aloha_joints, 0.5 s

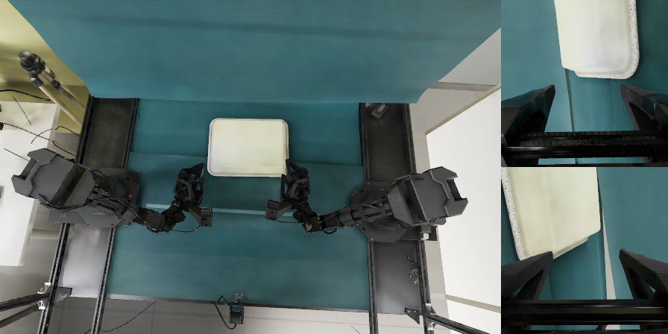R joints 16 10 46 -82 67 65, 104 -132 99, 86 34 -37, 42 -7 90, 69. L joints -20 10 50 81 67 -65, 81 142 84, 82 -41 -40, -42 6 -91, 68. Camera -145 -17 987, 28 0 -96, 5 -100 1
[-0.354, 0.172, 0.870, 1.422, 1.172, -1.127, 0.98, 0.275, 0.181, 0.808, -1.428, 1.171, 1.139, 1.00]

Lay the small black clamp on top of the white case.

[-0.420, 0.025, 0.916, 1.336, 1.235, -1.078, 0.99, 0.343, 0.077, 0.886, -1.358, 1.243, 1.251, 0.99]
